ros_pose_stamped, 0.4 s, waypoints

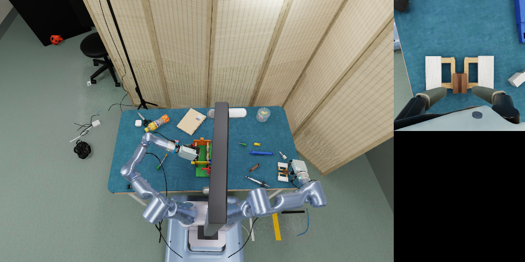R 295 -563 73, 5 25 -97, 98 -20 0, 35, tips -6 68 134, -4 126 141, -12 86 85, -30 86 81, -49 91 78. L 384 66 230, 68 -41 -60, -61 -77 -17, 65, tips -8 54 136, -7 138 145, 5 86 85, 23 87 81, 41 93 78. Camera -154 43 1403, 49 1 -87, -1 -100 -1
right_pose: {position: {x: 0.2953, y: -0.5626, z: 0.0729}, orientation: {x: -0.768, y: -0.627, z: -0.099, w: 0.081}}
right_gripper: {position: 0.0351}
right_thumb: {thumb_x: -0.0057, thumb_y: 0.0679, thumb_z: 0.1340}
right_index: {index_x: -0.0045, index_y: 0.1256, index_z: 0.1415}
right_middle: {middle_x: -0.0122, middle_y: 0.0858, middle_z: 0.0853}
right_ring: {ring_x: -0.0301, ring_y: 0.0856, ring_z: 0.0807}
right_little: {little_x: -0.0492, little_y: 0.0908, little_z: 0.0780}
left_pose: {position: {x: 0.3839, y: 0.0664, z: 0.2304}, orientation: {x: 0.833, y: -0.330, z: 0.438, w: 0.073}}
left_gripper: {position: 0.0651}
left_thumb: {thumb_x: -0.0082, thumb_y: 0.0538, thumb_z: 0.1361}
left_index: {index_x: -0.0074, index_y: 0.1380, index_z: 0.1446}
left_middle: {middle_x: 0.0047, middle_y: 0.0857, middle_z: 0.0854}
left_ring: {ring_x: 0.0226, ring_y: 0.0869, ring_z: 0.0811}
left_little: {little_x: 0.0411, little_y: 0.0934, little_z: 0.0784}

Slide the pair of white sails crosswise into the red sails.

right_pose: {position: {x: 0.2956, y: -0.5625, z: 0.0732}, orientation: {x: -0.768, y: -0.628, z: -0.099, w: 0.081}}
right_gripper: {position: 0.0412}
right_thumb: {thumb_x: -0.0057, thumb_y: 0.0685, thumb_z: 0.1339}
right_index: {index_x: -0.0044, index_y: 0.1250, index_z: 0.1413}
right_ring: {ring_x: -0.0301, ring_y: 0.0855, ring_z: 0.0808}
right_little: {little_x: -0.0491, little_y: 0.0908, little_z: 0.0779}
left_pose: {position: {x: 0.3870, y: 0.0403, z: 0.2420}, orientation: {x: 0.847, y: -0.249, z: 0.458, w: 0.100}}
left_gripper: {position: 0.0210}
left_thumb: {thumb_x: -0.0082, thumb_y: 0.0537, thumb_z: 0.1361}
left_index: {index_x: -0.0074, index_y: 0.1376, index_z: 0.1445}
left_middle: {middle_x: 0.0047, middle_y: 0.0857, middle_z: 0.0855}
